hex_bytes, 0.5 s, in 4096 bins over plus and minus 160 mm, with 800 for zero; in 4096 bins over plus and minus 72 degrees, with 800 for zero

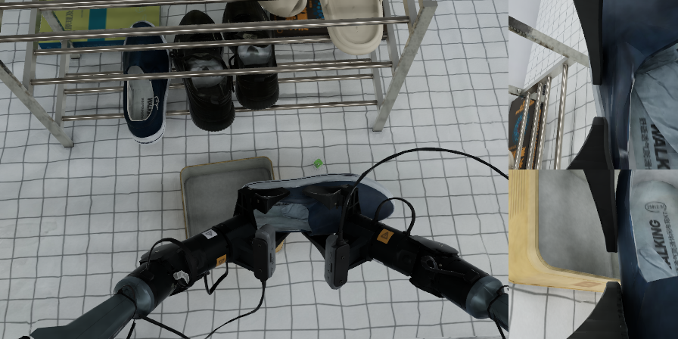R 94 860 258, -74 45 51, -2 -76 65, 75. L 45 861 257, 76 40 51, 3 76 -65, 70. Camera 1013, 0 93 36, 100 0 0

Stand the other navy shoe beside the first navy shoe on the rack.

7ED8117F47FD80180C0007F18107FE7FB7FE7FF7B6
